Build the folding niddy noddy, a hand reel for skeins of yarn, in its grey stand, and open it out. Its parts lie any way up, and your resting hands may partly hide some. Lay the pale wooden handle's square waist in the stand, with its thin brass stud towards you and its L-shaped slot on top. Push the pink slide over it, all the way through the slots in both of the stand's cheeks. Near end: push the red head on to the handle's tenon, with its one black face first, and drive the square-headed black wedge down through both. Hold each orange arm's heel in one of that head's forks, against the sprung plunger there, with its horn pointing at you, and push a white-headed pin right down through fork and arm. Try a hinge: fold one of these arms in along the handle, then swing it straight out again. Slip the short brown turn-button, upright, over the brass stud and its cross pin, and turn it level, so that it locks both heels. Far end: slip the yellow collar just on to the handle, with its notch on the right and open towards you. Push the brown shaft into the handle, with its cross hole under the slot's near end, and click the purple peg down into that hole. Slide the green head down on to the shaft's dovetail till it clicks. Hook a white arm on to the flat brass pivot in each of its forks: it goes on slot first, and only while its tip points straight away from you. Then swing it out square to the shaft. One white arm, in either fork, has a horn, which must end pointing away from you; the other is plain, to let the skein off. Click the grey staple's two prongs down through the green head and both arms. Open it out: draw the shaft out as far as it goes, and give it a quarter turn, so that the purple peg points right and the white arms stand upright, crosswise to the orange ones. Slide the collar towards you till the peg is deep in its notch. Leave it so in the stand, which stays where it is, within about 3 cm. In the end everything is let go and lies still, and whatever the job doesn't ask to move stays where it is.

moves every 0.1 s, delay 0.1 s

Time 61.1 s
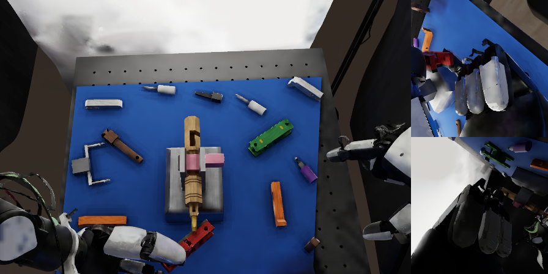C563 R559652307413543477536525410097 L493649279589505545496600497025

L500507500
L501507501
L501506502
L500506503
L500507499
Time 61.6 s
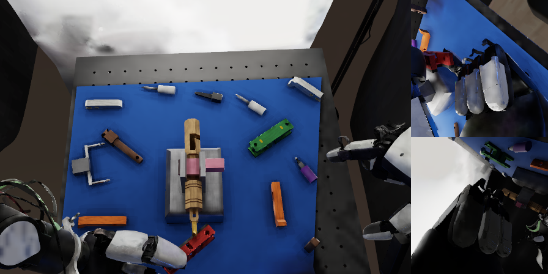C563 R559652307413543477536525410097 L494651279589503545497600498025

L499508495
L497507488497500502490
L495506482496501504490
L494506477495502504490
L494507472494504504490
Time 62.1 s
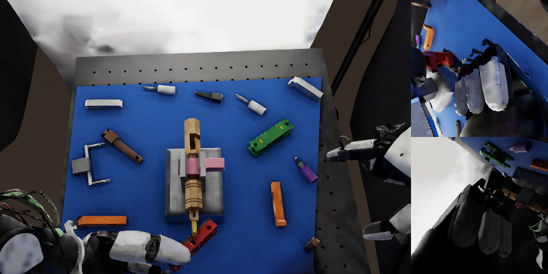C563 R559652307413543477536525410097 L495651280587498550500600504025

L493509472493506505490
L493511473492507506490
L493511475492507506490
L494510477492507506490
L494510477492507506490
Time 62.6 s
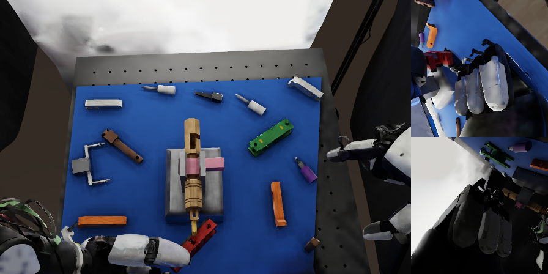C563 R559652307413543477536525410097 L495651280585497552501600504026

L494510477493507506490
L494510479493507506490
L495510480493506505490
L495509481494506505490
L496509483494505504490
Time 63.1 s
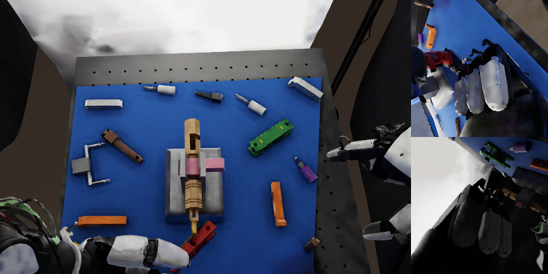C563 R559652307413543477536525410097 L495650279586498552500600503026

L496509486495504504490
L496509489496503503490
L494510491496502504490
L494509495497501503490
L496506497498501502490
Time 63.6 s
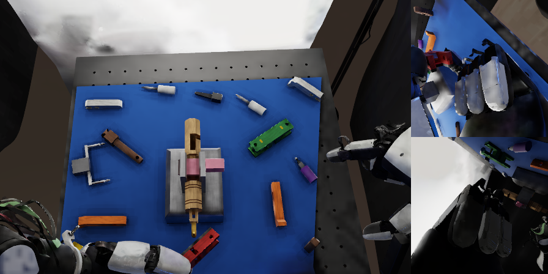C563 R559652307413543477536525410097 L495650276587500549500600501026

L497504499
L499502500
hold
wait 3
L499496491501502500490
L498491482502503499490
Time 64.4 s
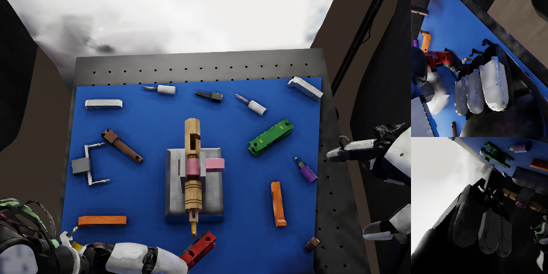C563 R559652307413543477536525410097 L494651275588501548499600500026

L507479491509510497490
L515470506515516495490
L512456528520516494490
L503450539520514495490
L502455537518512496490
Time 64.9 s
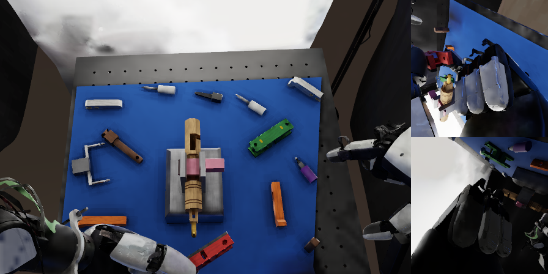C563 R559652307413543477536525410097 L498639276596490526505598520026

L505462533516510496490
L509472524512508497490
L511480517509506498490
L508490508505503499490
L504496503
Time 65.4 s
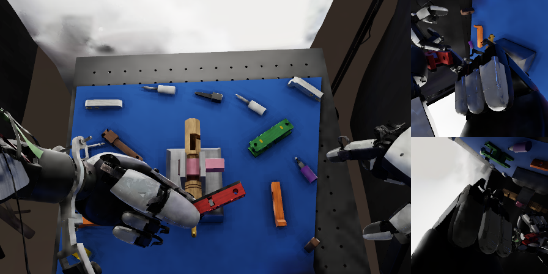C563 R559652307413543477536525410097 L500624288598482508513591540025

hold
hold
hold
R496496500496504503494
R491491500492509506494
R483485498486514511490
